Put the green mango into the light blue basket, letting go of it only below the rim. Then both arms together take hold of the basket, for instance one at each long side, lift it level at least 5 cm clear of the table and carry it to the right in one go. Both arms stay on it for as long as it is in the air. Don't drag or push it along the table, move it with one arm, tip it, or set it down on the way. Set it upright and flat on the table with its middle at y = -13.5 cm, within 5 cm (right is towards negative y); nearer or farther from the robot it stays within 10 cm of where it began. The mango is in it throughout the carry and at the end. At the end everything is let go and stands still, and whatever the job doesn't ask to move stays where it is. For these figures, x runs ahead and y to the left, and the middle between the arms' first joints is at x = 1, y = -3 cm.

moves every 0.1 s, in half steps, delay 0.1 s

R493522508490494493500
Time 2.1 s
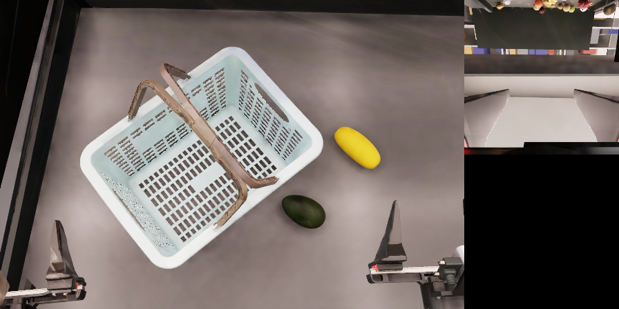C571 R558633281495503600400502495084 L433640274491514599400502491084

R487544517479488487500
R480568523467478482500
R476578524463472477500
R476578522465468478500
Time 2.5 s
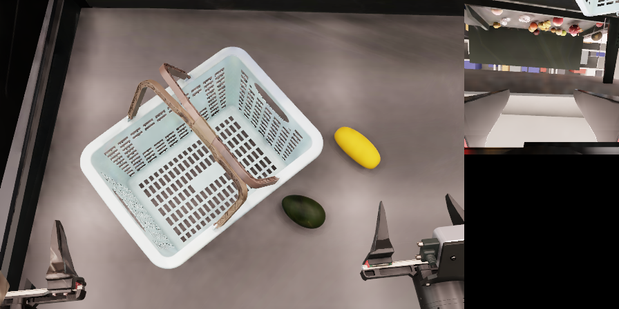C571 R557645284488522597401508486084 L433640274491514599400502491084

R478572523470466476500
R482570523471466478500
R483574521471466478500
R487582521471466480500
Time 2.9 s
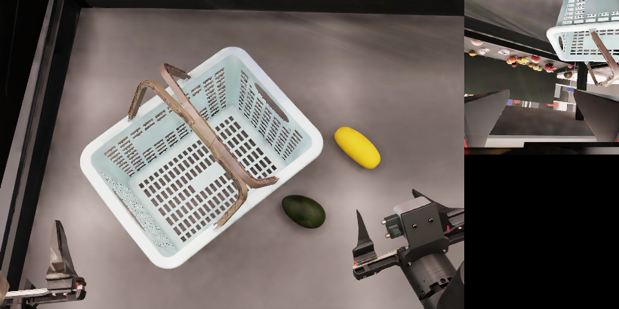C571 R554662287474549584408515463084 L433640274491514599400502491084

R489588521473464480500
R489596521473462480500
R489602521473462482500
R489614521471460482500
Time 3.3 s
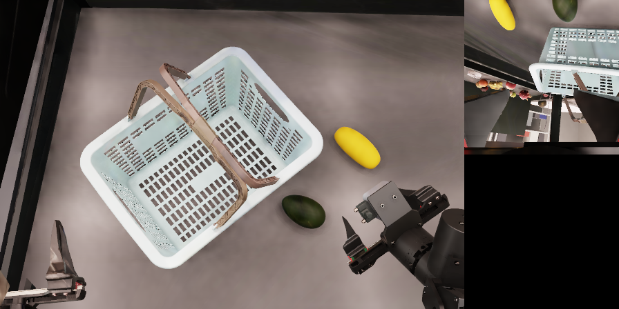C571 R552680291466569564420515441084 L433640274491514599400502491084

R487624519471460482500
R483632515473462484500
R483636513473464486500
R481632513477470488500
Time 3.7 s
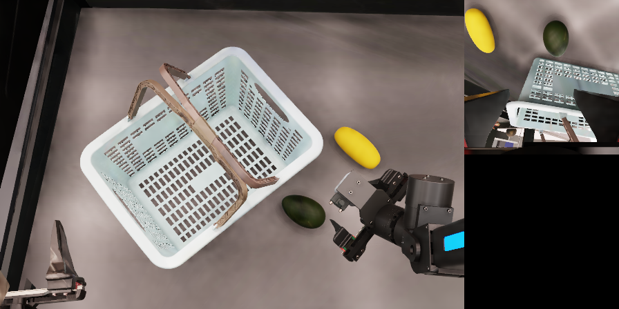C571 R551703296461582541438510422084 L433640274491514599400502491084

R477630510479474490500
R480596503484482495500
R484566495490490497500
R491532491494496500500
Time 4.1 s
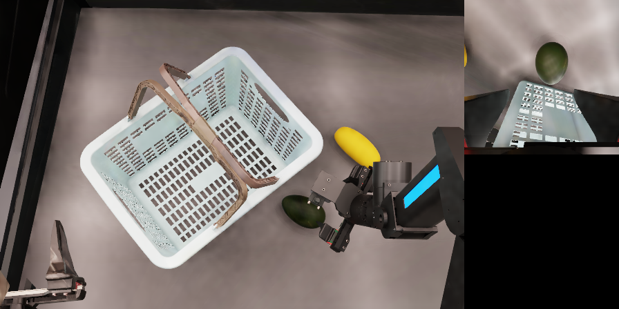C571 R547724300461588527451505413084 L433640274491514599400502491084

R495516490
R497508490
R499508486
R499508486
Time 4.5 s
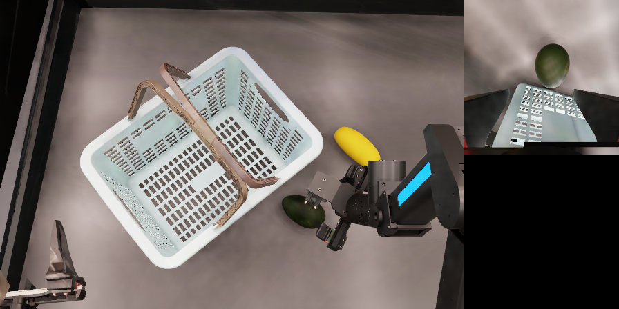C571 R546726301462588527452505413084 L433640274491514599400502491084

R499508486
R499506488
R499504492
R498502496
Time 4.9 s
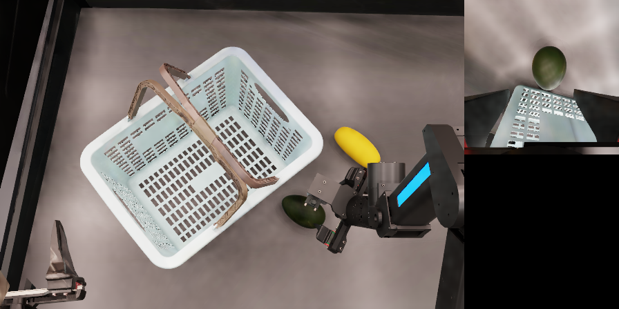C571 R546727300461589525452504412084 L433640274491514599400502491084

hold
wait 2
R491518491496500500500
R485536485
R477556490494502498500
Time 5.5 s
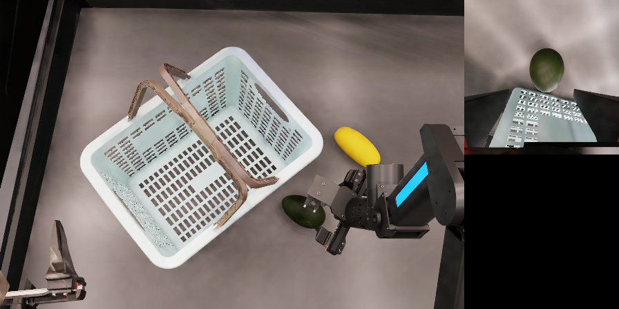C571 R546729298461589523452502412084 L433640274491514599400502491084

R472566502494502498500
R473564512
R477558516
R487542517
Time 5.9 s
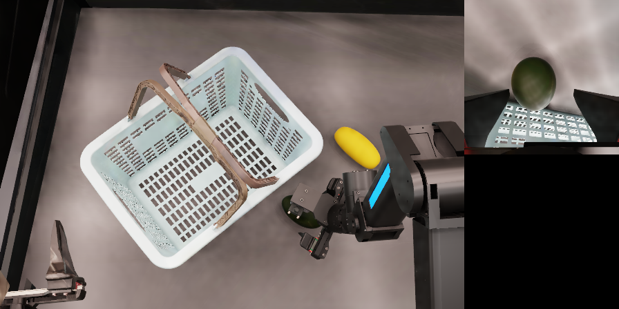C571 R540741298461590519453498412084 L433640274491514599400502491084

R493526514
R500512506502502496460
R502504504502502496460
R502502502500502498460
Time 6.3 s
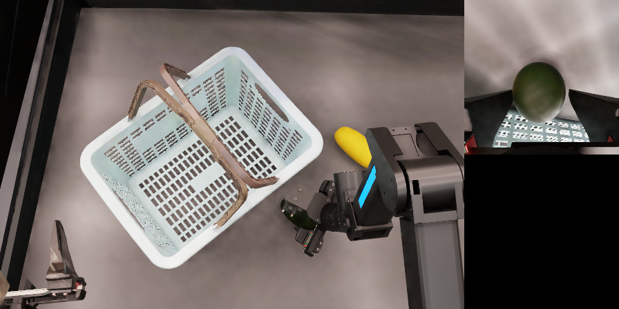C571 R538746299462590520452499412067 L433640274491514599400502491084

R502502502500502498460
R502502502500502498460
R502502500500502498460
hold
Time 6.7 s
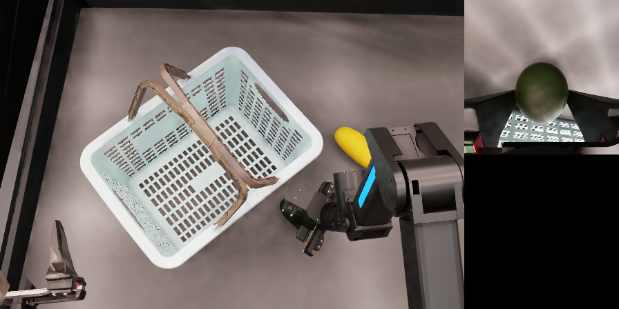C571 R538746299462590520452499412062 L433640274491514599400502491084

hold
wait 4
R506484496
R511468493500500500490
R515442487500498504490
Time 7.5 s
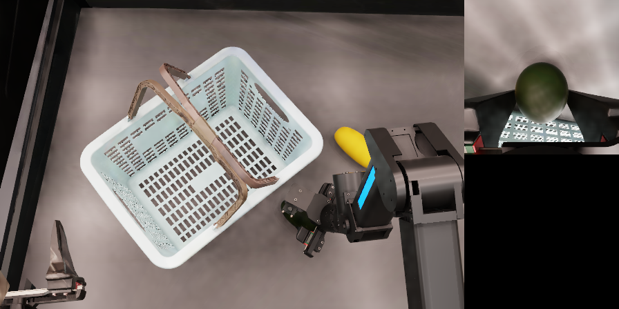C571 R539745298464591520451499413062 L433640274491514599400502491084

R517424491503496508490
R512412495503494510490
R504406498501492512490
R493388508499492512490
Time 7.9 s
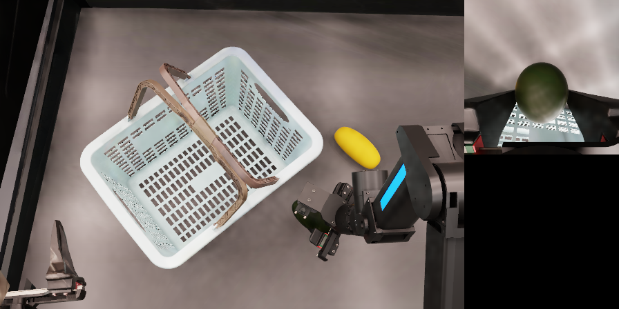C571 R544732296463591520451499413062 L433640274491514599400502491084

R489376509497492512490
R477368518495492512490
R470370526493494510490
R453392547493494508490
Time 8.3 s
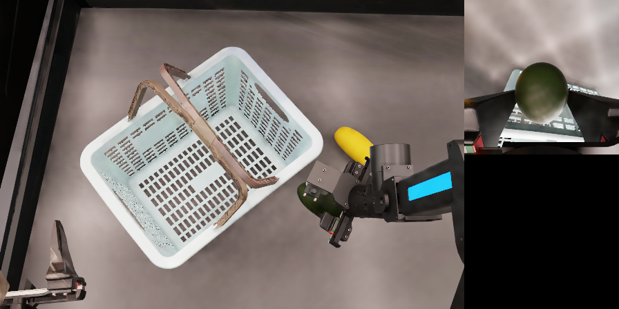C571 R543709300460590519454498411062 L433640274491514599400502491084

R436414562491494507490
R427448569490496505490
R424470577492498503490
R427500569492500501490
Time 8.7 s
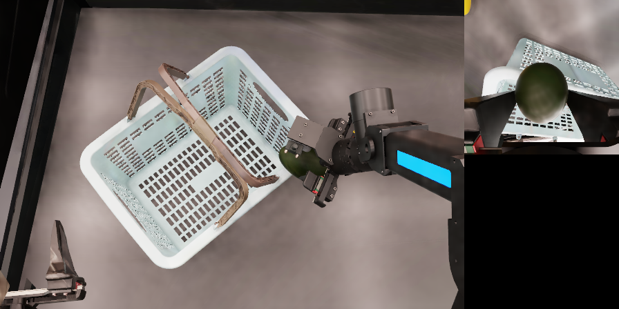C571 R532696315458590515457495410061 L433640274491514599400502491084

R427512567492500499490
R430522559
R434528550496500500490
R437538536
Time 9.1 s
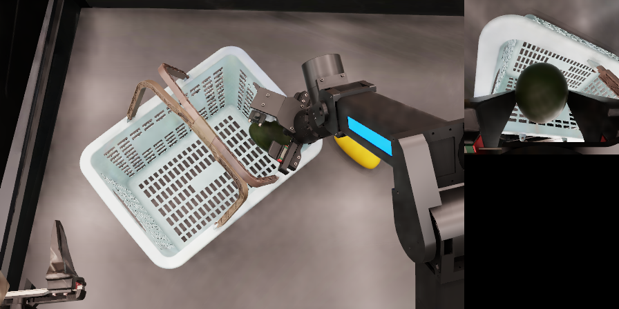C571 R518700328460591512458493410061 L433640274491514599400502491084

R438542528500498500490
R439550514500498498490
R437556508502498498490
R444562504504498500490
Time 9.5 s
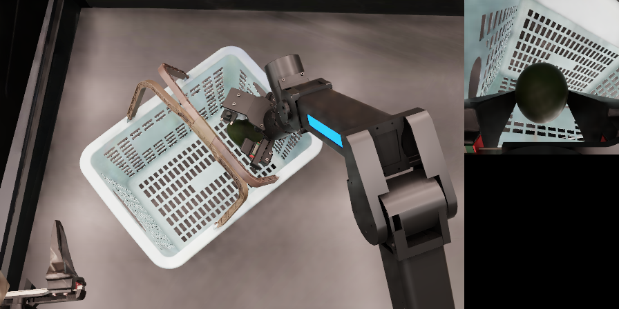C571 R508711332463592510459494409061 L433640274491514599400502491084

R450564503
R460566503506498502490
R468568506506500504490
R474572506504500504490
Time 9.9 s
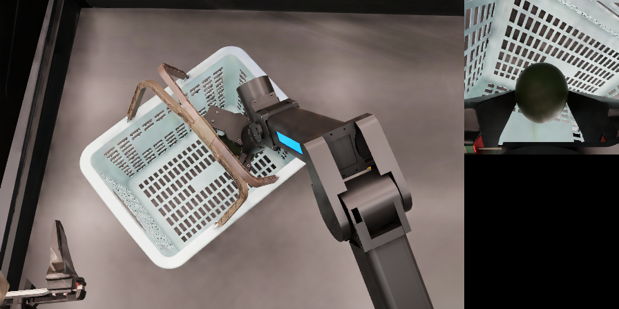C571 R500725330465593511460496408061 L433640274491514599400502491084

R477574508504500506490
R483566507504498504490
R485556507504498506490
R489534509504500506490
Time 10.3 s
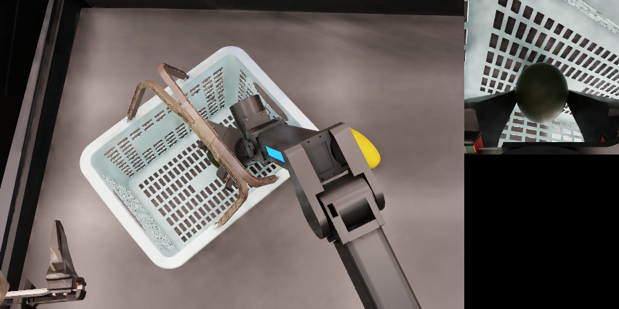C571 R497741330465593512460497408061 L433640274491514599400502491084

R489518507504500506490
R489502507
R491496507
R494496504500498504518
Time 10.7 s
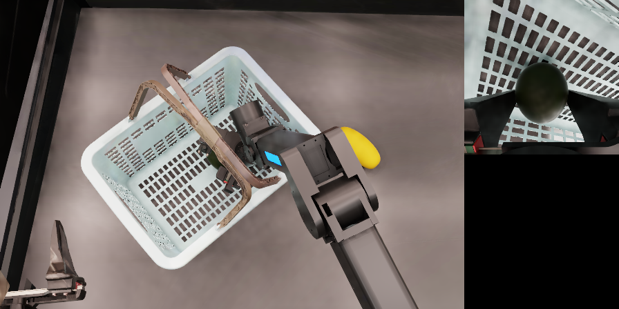C571 R497745331464592514460498408061 L433640274491514599400502491084

R494498502500498504518
R494498500498498502515
R494496502
R496496500
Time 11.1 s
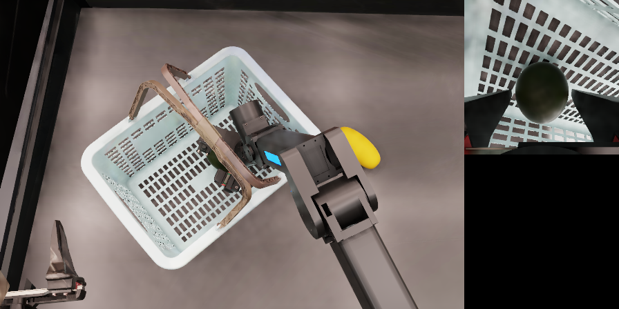C571 R497745331464592514460498408078 L433640274491514599400502491084

R496498498
hold
hold
hold
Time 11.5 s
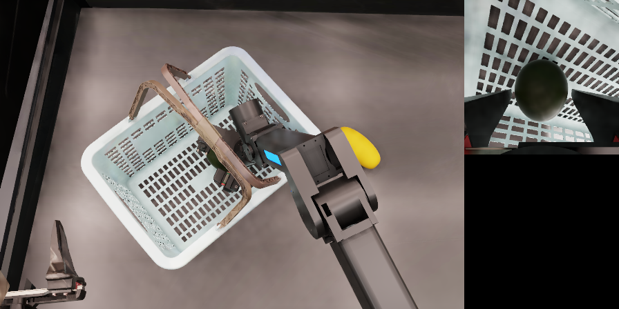C571 R496744331463592513461497408078 L433640274491514599400502491084

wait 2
R506484498 L500516506488498495488
R512468495 L501530510477496490488
R516442497502502502500 L503544514467494484493
R518424505504504502500 L503550518461492479500
R515420509504508502500 L505556520457490477500
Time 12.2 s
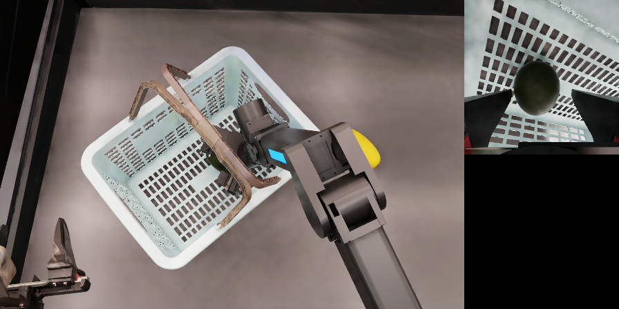C571 R499738328463592512460496408078 L434647276491533594401506488073

R512422507504510502500 L507556521457488477500
R512424507502512502500 L509558521457488479500
R513424513502516500500 L509560519457486479500
R521424519500518502500 L513562519457486479500
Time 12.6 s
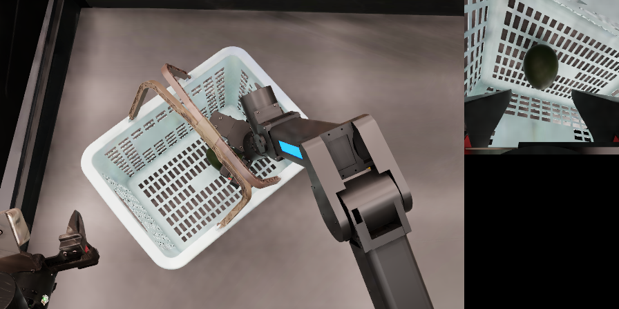C571 R501724329462591515456497410078 L435658280491561579403515478073

R529426522500520502500 L513564519455486479500
R536428529500524504500 L515566521455486479500
R540428533500524506500 L519568519455484479500
R544432537498526506493 L519572517455484481500
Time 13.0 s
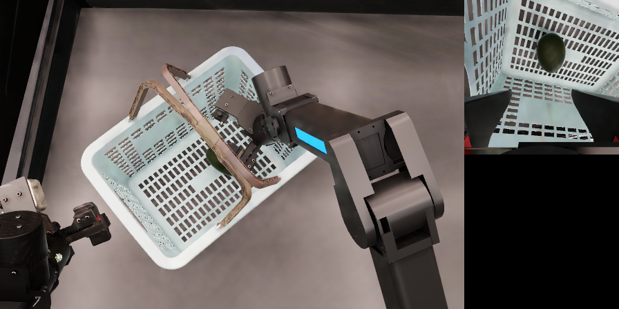C571 R505711334463591520446496416078 L438669284495582557408518465073

R546438535497526508493 L521572515453484481500
R549452540497524508500 L521574515453484481500
R553462544497524510500 L521576513453484479500
R561476546497526510500 L521578510453484481500
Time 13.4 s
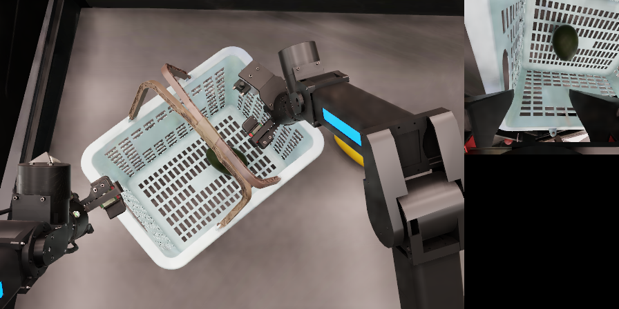C571 R514701341462589524434492425072 L441682290501595531414517451073

R563486544495526512500 L522574508453484483500
R552494536495520510500 L516558501463488487500
R538500525495516508500 L509540493473490490500
R517500511498508504500 L503522488484494495500
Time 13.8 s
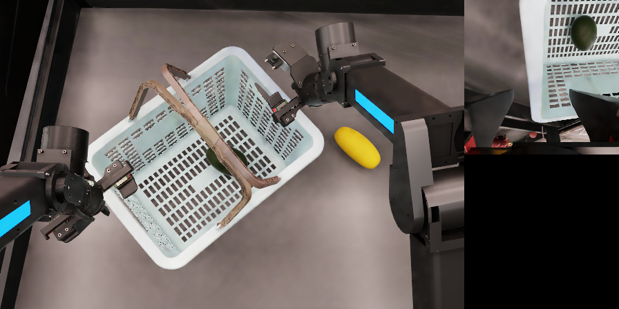C571 R525699349460587528424486436072 L445693294509599508421513441073

R502500504 L501512488490498497500
L501508488494500500500
L501508488
L499508488
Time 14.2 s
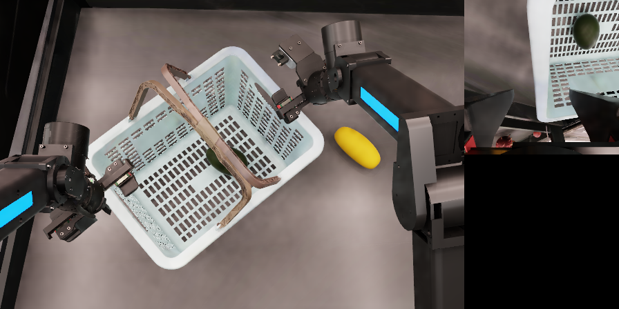C571 R527699349460587528423485438072 L445694294511599505422512439073

L499506492
L501506492
L500504494
L500502496
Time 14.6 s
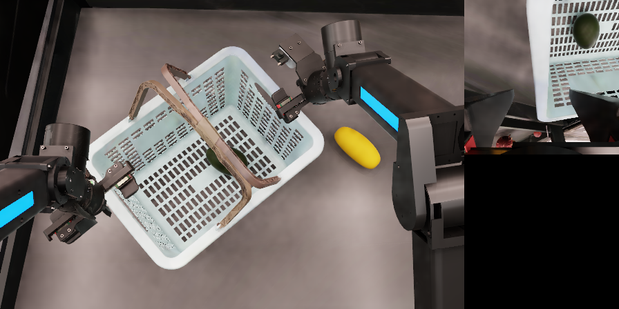C571 R526699350460587528423484438072 L445695293511599504422511439073

hold
hold
R493516516 L503522508
R486534529 L509542519500498500500
R478556529 L511560521
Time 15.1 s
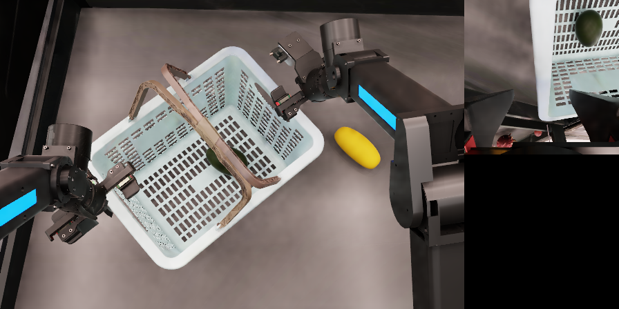C571 R526700352459587529423485438072 L445698293511599502422510439073

R472566526498498498500 L509568521
R479552519 L505554514
R487536511 L503538510
R496514506500500498460 L503516510504498500460
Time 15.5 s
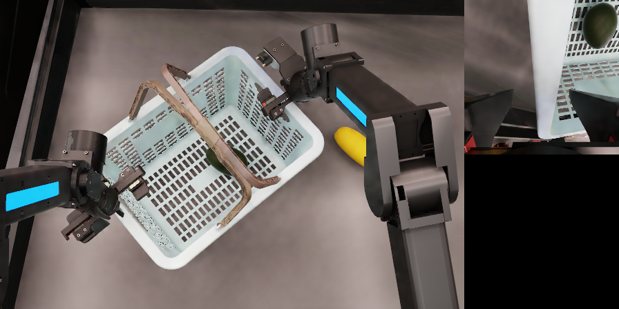C571 R520711356459587527424484437072 L447709295511599502422510438073

R504504504500502498460 L502504506502498502460
R504502500500502498460 L500500504502498502460
R504502500500502498461 L498500502500500500460
R506502500500502498473 L498500502500500500472
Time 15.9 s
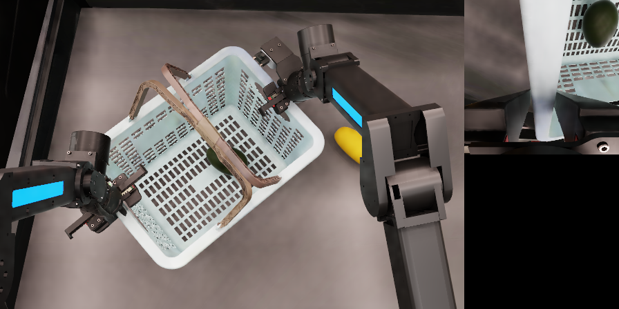C571 R519712357458587527424484437024 L447711296511599503423510437025

R510502503500500496479 L500500502502500500478
R508502503500500496479 L500500500502500502478
R508502503500500498479 L498500500500500502478
R508502503
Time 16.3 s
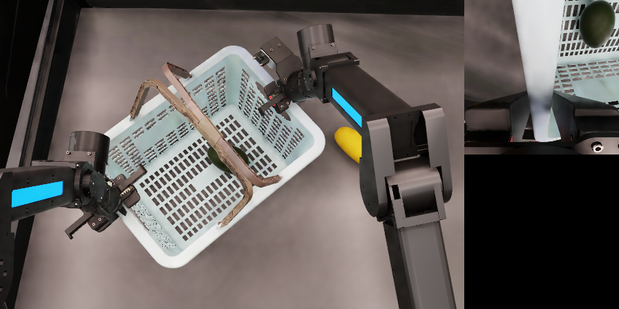C571 R519712357458587527424483437021 L447711296511599503423511437023

R506502500
R504502500
R504502502
R504502500
R504502500
R504502500
R504502500
R504502502
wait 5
R502492500 L498490500
R502482500 L498482502
R502456500 L498456500
R502430502 L496434500
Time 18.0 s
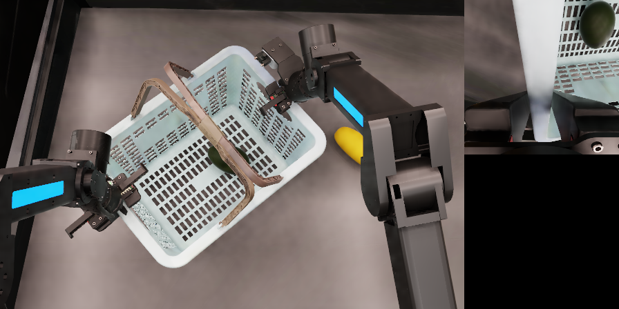C571 R520712356458587526424482438021 L448709296511599502423510437022

R516398507506500498490 L514412503
R531380510508500499490 L530402504
R570410501508500499490 L571430493
R599448491506498498490 L599464483
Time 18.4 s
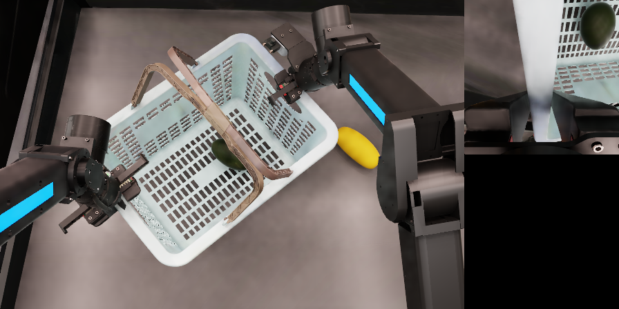C571 R525697355459587526423482438021 L452694296511599503422510438022

R615476486 L616488476
R613480488506498498490 L616494476
R600494497510496499490 L603516483
R590514500510496499490 L595540487
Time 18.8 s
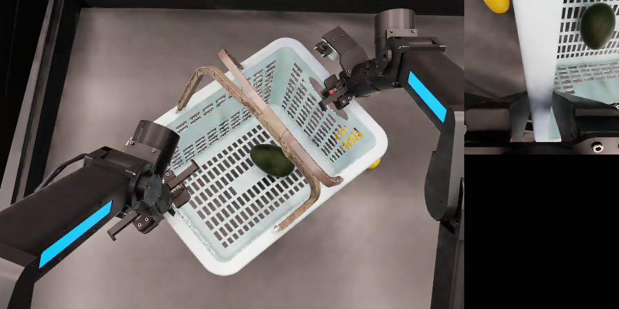C571 R547696350459588524423481440021 L474691292510599503421510439022

R550540505510496499490 L557566490
R513560509508494501490 L521578493
R491552515510496503490 L496570500
R485536519510494503490 L494558502
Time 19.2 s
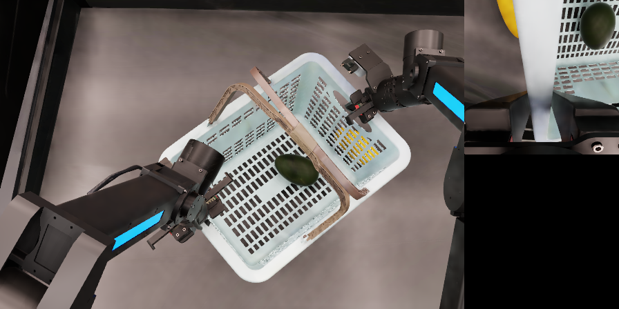C571 R558708348460588524422481440021 L485704290511599503421510439022

R487512521510494501490 L496538504
R485500521510496501490 L496524504
R485496513508496501490 L494514498
R485496511506496502490 L492510495
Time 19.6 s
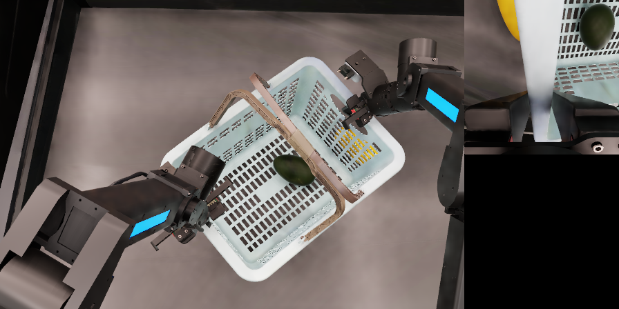C571 R558712349460588526423483439021 L485710291511599505422511439022

R485496509506496502539 L492506493496498502539
R485496509506496502539 L492506493496498502539
R482496505502500504532 L501506492496498498531
R472490500499500512512 L516502495497498490511
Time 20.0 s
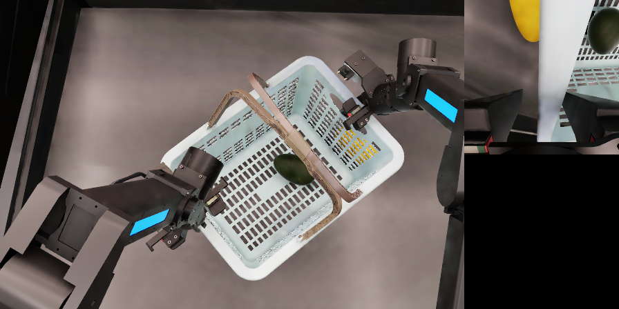C571 R560713351464589528423489437053 L482711291505600504422507438053

R474490498497500512500 L518500497499500490500
R482492499499500510500 L512500499499500492500
R490494499 L506500498
R496496502
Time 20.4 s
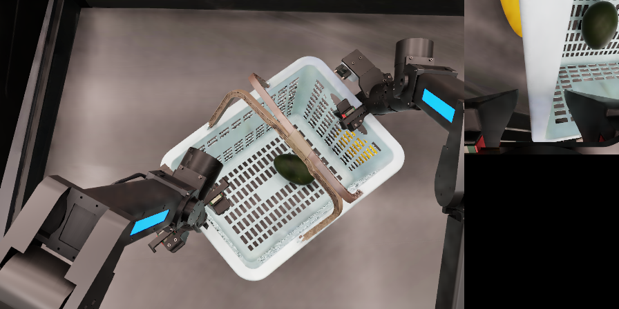C571 R557713350460587528424485437059 L483711290509600503422509438059

R498496502
R500496502
R500496502
hold
R504482498 L498484500
R508470495 L498468498
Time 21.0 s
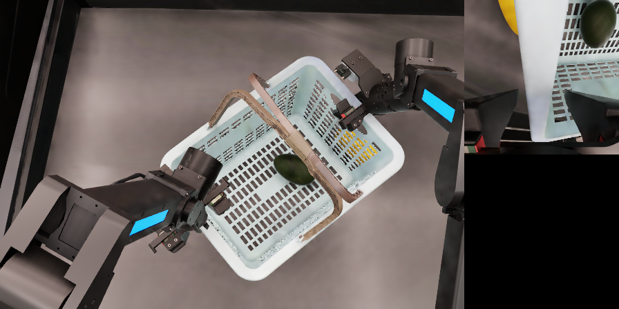C571 R557712350459587528424484437059 L483711290510599503423510438059

R519440489 L494434496
R527422484 L494410496
R531414480 L490404493
R530418478 L489408489
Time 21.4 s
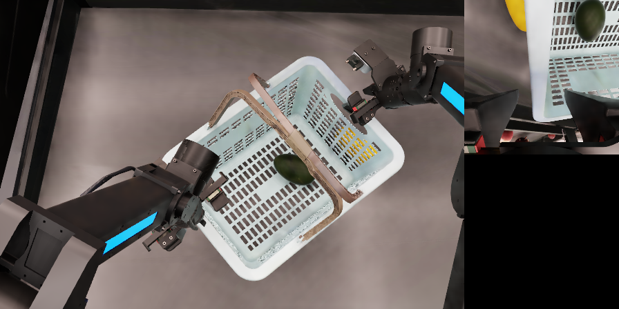C571 R560700349459586529423485438059 L483698290511599504423511437059

R519442479 L491432489
R511462485 L495452492
R503486490 L496478494
R502498494 L496488496
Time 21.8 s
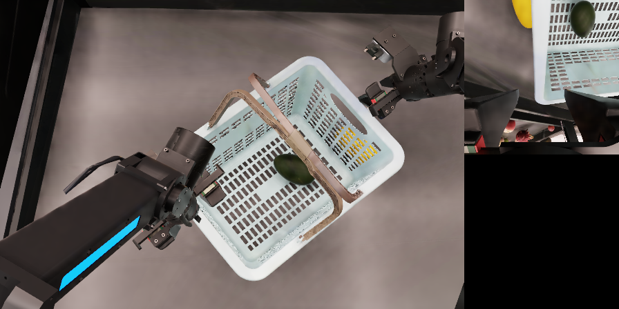C571 R564689347459586529424484438059 L482687289510599503423510437059

R502500496 L500492500
L500492500
L500494502
L500494502
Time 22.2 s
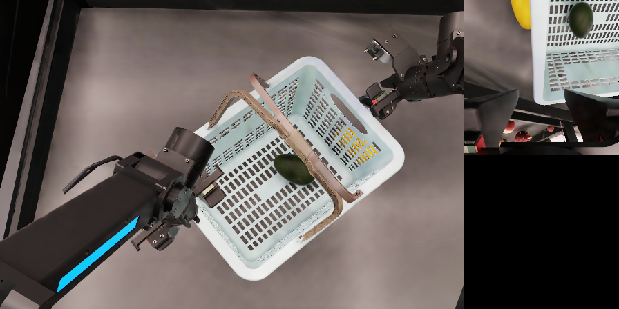C571 R564689346459587528424484437059 L481687288510599502423509437059

L500496502
L502496500
hold
hold
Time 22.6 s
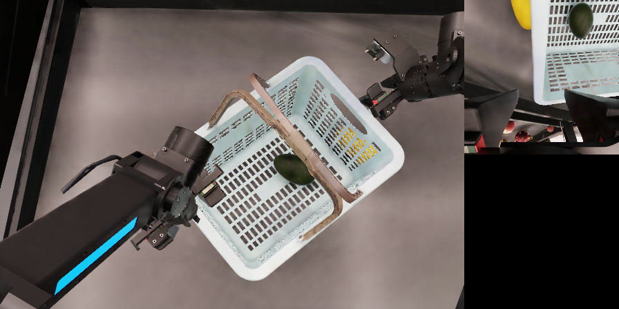C571 R564689346459587528424484437059 L481686288510599503423510437059

hold
hold
hold
hold
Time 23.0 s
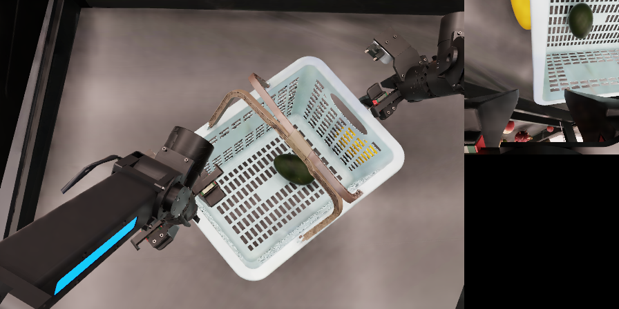C571 R564689346459587528424484437059 L481686288510599503423510437059

hold
hold
hold
hold
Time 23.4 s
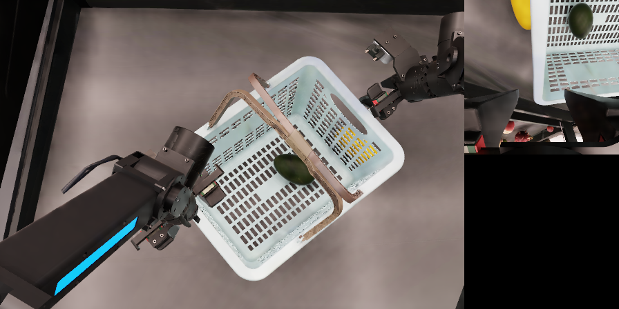C571 R564689346459587528424484437059 L481686288510599503423510437059

hold
hold
hold
hold
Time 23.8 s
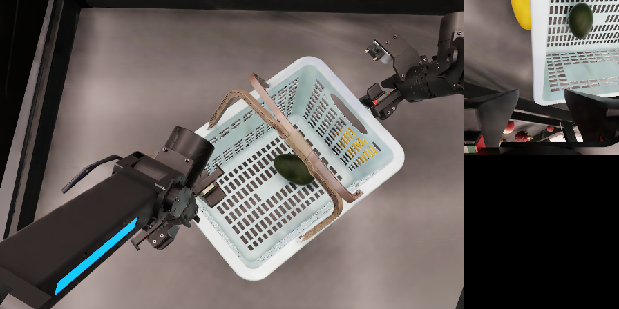C571 R564689346459587528424484437059 L481686288510599503423510437059

done
